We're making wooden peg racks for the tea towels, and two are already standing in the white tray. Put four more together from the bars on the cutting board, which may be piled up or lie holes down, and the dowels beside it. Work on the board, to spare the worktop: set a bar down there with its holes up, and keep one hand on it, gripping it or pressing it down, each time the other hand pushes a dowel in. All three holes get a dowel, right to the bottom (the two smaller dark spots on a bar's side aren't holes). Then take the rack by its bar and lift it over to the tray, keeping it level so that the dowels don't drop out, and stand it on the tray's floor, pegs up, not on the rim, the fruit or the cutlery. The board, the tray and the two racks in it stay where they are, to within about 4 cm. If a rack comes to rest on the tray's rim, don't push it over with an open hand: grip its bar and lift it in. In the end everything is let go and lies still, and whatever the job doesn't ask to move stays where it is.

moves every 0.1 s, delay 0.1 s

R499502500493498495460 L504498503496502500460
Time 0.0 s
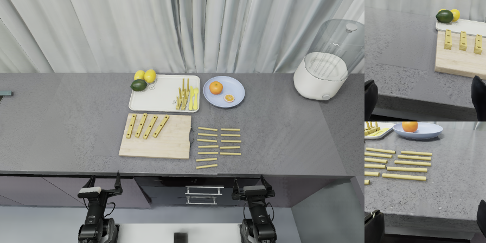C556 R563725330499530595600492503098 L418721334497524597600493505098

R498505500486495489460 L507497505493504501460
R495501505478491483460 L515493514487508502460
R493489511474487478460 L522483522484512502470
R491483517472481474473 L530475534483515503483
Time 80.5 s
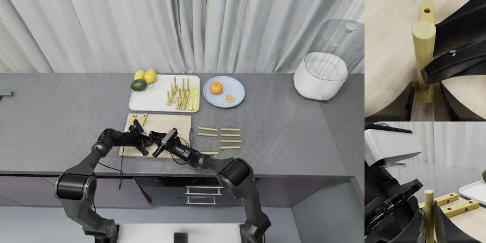C556 R460714378417500555555505583008 L460729376558574535550501414018

R499503498503501496493
R500501500501501497493
hold
R501502501
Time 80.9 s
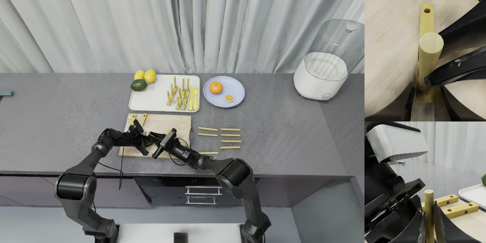C556 R460714377417499555555500583008 L460729376558574535550501414018

hold
hold
hold
hold
hold
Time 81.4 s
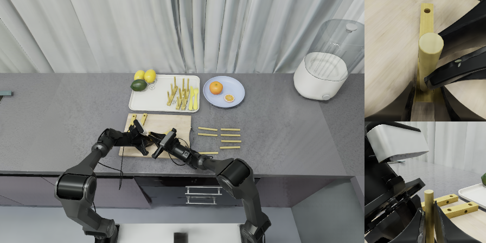C556 R460714377417500556556500583008 L460729376558574535550501414018

hold
hold
hold
R500501500500500500527
R500500500500500500527
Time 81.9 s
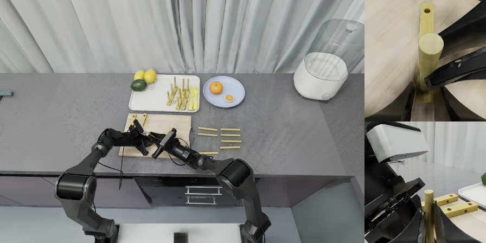C556 R460715377417501556556500583012 L460729376558574535550501414018

R500499500500500500519
R500493498
R503491495
R507488492502498502500
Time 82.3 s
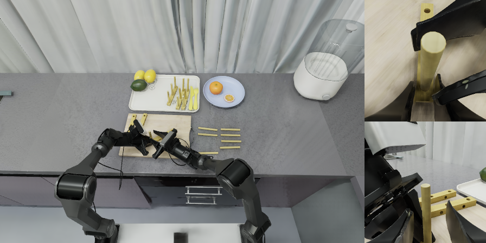C556 R461716377418503556556500583034 L460729376558574535550501414018

R517489489502500498500
R524490487502501494500
R536497490502506482490
R544505494504509471490
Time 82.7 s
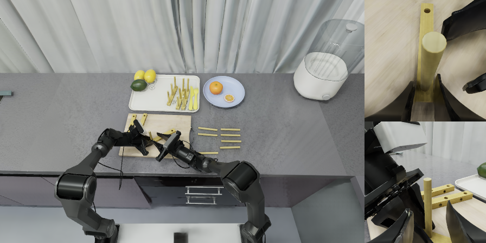C556 R466716373419509557557498582032 L460729376558574535550501414018

R549509493504509462494
R551510492503508458500
R552510491500505456500
R552511489498502456500
